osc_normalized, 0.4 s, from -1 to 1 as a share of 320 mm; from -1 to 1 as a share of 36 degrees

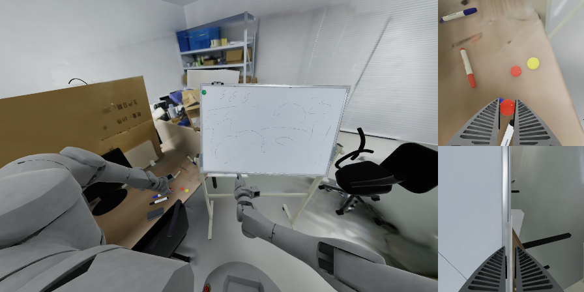R 643 70 -6, 92 17 -36, -37 2 -93, 15. L 537 556 -105, 44 12 -89, -55 -75 -37, 26. Base. Head 12 36. Camera 48 37 674, 79 20 -58, 19 -98 -8

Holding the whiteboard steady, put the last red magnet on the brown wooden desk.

[0.000, 0.000, 0.000, 0.000, 0.000, 0.000, 0.89, 0.012, -0.014, -0.017, -0.022, 0.025, 0.065, 0.75, 0.000, 0.000, 0.000, 0.000, 0.000]
